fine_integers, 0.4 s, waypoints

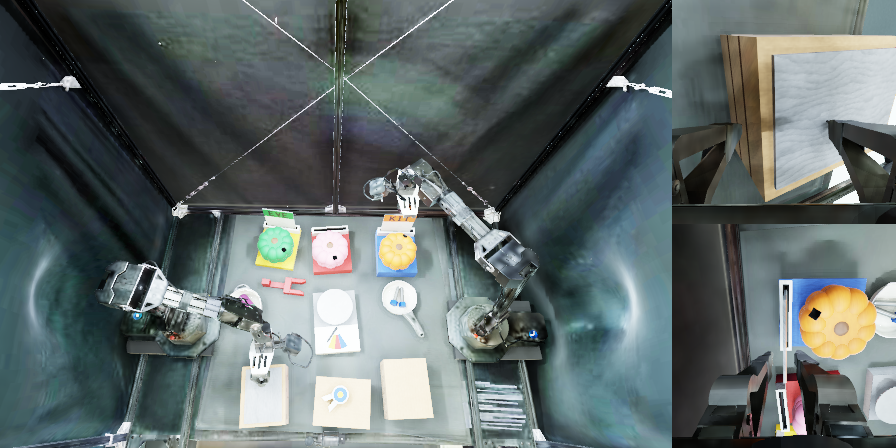R 330 -211 232, 2 2 -100, -100 0 -2, 19. L -144 205 88, -50 -4 -86, -86 -8 51, 65. Camera -227 4 1244, 44 0 -90, 1 -100 1
33024,-21136,23225,-22034,22068,18,1887,-14416,20487,8774,19967,-18295,-4960,6460

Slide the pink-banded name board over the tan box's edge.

33023,-21136,23214,-22031,22088,12,1978,-12715,20674,8428,20228,-18441,-4857,6442
